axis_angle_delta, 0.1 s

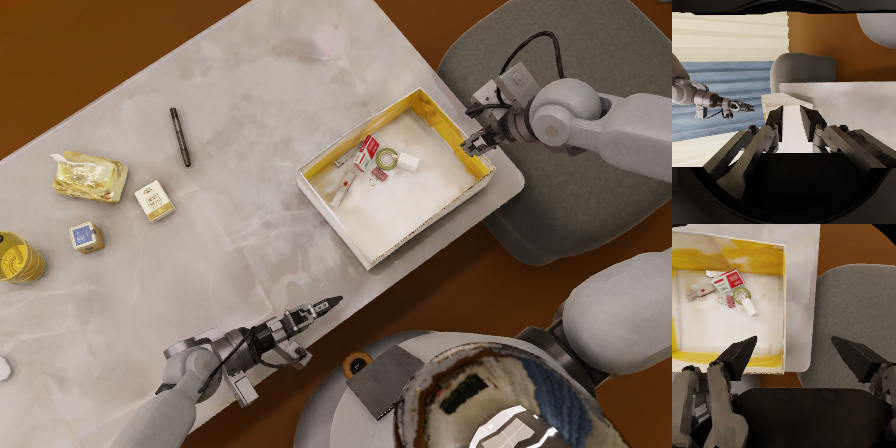R 341 -436 165, 35 -3 -94, 5 -100 5, 98. L 252 -31 96, -13 -95 -29, 4 29 -96, 26. Camera 123 64 1300, 20 -15 -97, -60 -80 0

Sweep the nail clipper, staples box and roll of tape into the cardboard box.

right position: -1.5 -1.4 1.8; rotation: -0.49 -0.83 -0.26 0.4; gripper: 9.8
left position: 0.0 0.0 0.0; rotation: 0.55 -0.17 0.82 0.1; gripper: 2.6
